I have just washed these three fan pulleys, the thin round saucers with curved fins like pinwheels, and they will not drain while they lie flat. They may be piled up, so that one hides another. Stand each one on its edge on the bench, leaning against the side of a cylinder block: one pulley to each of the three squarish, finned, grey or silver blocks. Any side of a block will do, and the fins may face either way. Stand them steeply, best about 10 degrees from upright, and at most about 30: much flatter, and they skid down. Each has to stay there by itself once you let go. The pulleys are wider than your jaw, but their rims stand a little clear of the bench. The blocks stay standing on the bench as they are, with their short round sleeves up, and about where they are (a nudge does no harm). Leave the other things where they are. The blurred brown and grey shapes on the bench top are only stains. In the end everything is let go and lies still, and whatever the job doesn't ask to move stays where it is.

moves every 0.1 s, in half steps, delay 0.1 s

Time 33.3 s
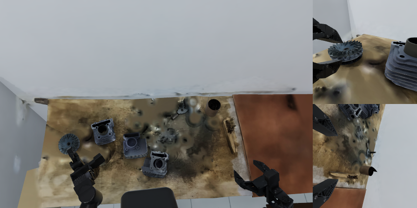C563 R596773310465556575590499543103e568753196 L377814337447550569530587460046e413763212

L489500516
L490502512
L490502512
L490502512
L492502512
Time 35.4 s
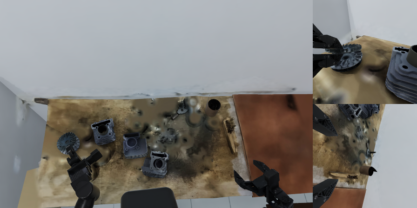C563 R596773310465556575590499543103e568753196 L374811341447551568531586460011e409763216

hold
hold
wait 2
L500482500
L500464500
L502436500502496489490
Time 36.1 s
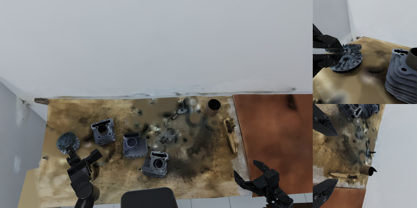C563 R596773310465556575590499543103e568753196 L374809341447550568531586461011e408763216

L505416497502494477490
L545430472507488462490
L587460444510484449490
L620496427509484441490
L625506422507484442490
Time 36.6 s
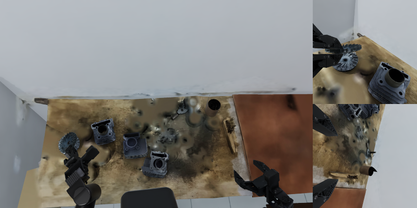C563 R596773310465556575590499543103e568753196 L385794333458562566560574469011e413763212

L638510444507482435490e575504468
L642508465508480431490e578508490
L642498504509482435490
L636496528509482435490
L626502538509486443490
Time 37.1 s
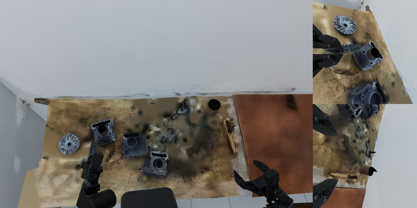C563 R596773310465556575590499543103e568753196 L419796324486574566594530487011e433765207

L603506534508488458490
L572514522507492472490
L556520515504494481490
L536522505502496489490
L525520501499498494490
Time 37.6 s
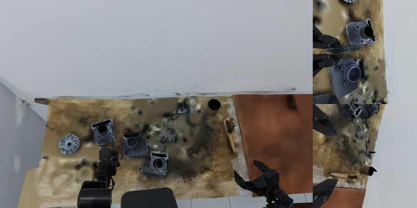C563 R596773310465556575590499543103e568753196 L440799330502572569600501496011e438766211

L514510499
L508504500
L505500503
L505500503
L505498503
L507498503
L507498503
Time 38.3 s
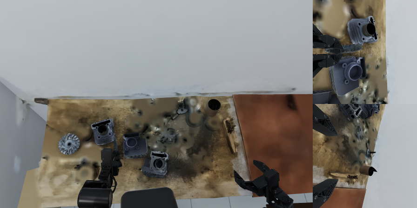C563 R596773310465556575590499543103e568753196 L442802330502573569600500497011e438766210

L502500502
hold
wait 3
L510508500
L519516502
L524524499
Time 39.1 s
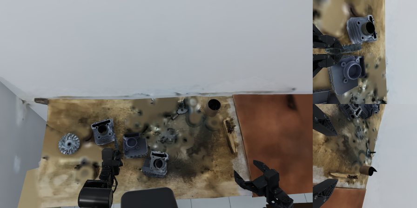C563 R596773310465556575590499543103e568753196 L444802331503572569600499497011e437766210

L524524497
L518522496500502500490e478498492
L510520498e472498493
L495518497
L499514496
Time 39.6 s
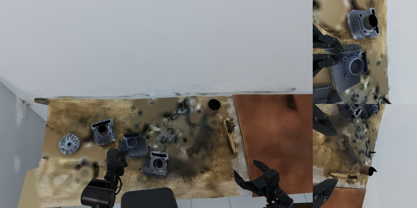C563 R596773310465556575590499543103e568753196 L448807331504572570600499496011e435766209

L499508496
L499508494e484500499
L499508494e484500501
L497508495
L497508496
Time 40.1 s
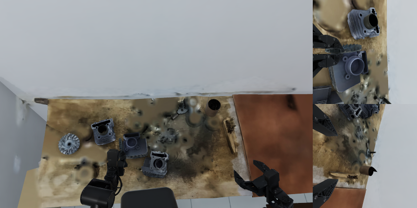C563 R596773310465556575590499543103e568753196 L448807332504571570600499496011e433766208

L497508496
L499508496
L499508496
L499506496
L497506496
L497506496
L499506496
L499506496
L499506496498500500517
L499506496498500500517
L499504496498500500514
L498494502502500500506
L501494504
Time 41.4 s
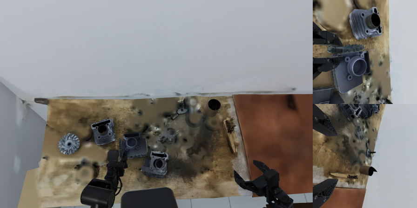C563 R596773310465556575590499543103e568753196 L448809331503573569600499496026e433766209

L500494502
L502496502
hold
L499486486
L497474474
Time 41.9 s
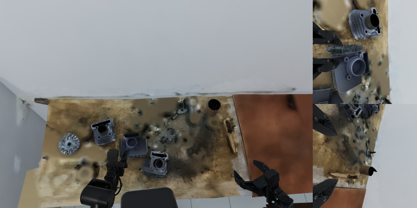C563 R596773310465556575590499543103e568753196 L448808331504572569600499496027e432765208

L477464468500504510500
L458460466498506519500e444494493
L443470483499510527500e424498515
L431480504500512533500
L445488509499510527500
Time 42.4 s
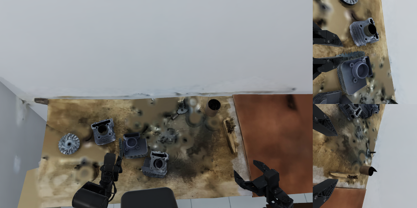C563 R596773310465556575590499543103e568753196 L442801324499573568599510491027e424764206

L466488511502508518500
L483494507502504508500
L495498503
hold
hold
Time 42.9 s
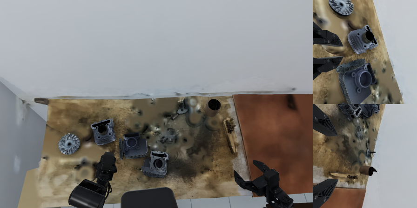C563 R596773310465556575590499543103e568753196 L433799325493573568596523486027e414764210

hold
L484500501498502511519
L465502501496504519519
L438504504495506534514
L416508507493508546505
L393510507491512559500
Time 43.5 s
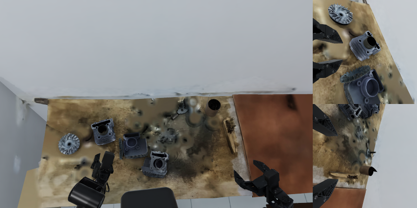C563 R596773310465556575590499543103e568753196 L424800325482573566590539482045e407762215

L375510509489514567500
L369514508486514570500
L367514510486512570500
L381518526490508559500
L401526536493506546500
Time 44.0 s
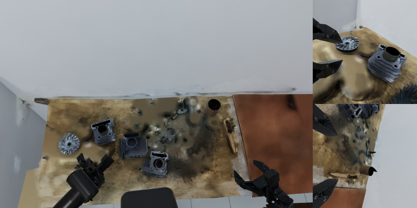C563 R596773310465556575590499543103e568753196 L395805326451560563553578467045e382749231

L439534533496506529500
L459538529498504519500e488482543
L474526522498502511500e493488534
L481514518500502508500
L494506511
